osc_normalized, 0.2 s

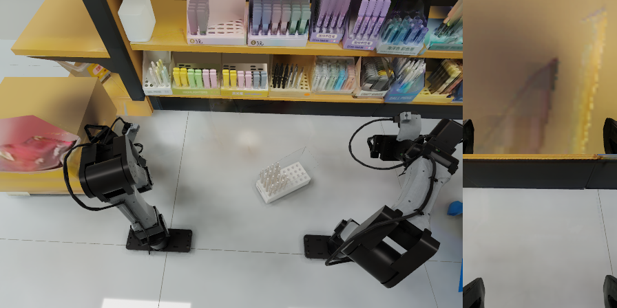R 278 -395 200, 75 4 -66, 5 -100 -1, 84. L 286 501 158, 53 84 3, 6 0 -100, 90. Camera -166 40 857, 50 3 -87, 5 -100 0

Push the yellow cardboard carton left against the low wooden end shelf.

[0.000, 0.000, 0.000, 0.000, 0.000, 0.000, -0.71, 0.012, 0.021, 0.000, -0.010, -0.007, 0.010, -0.84]
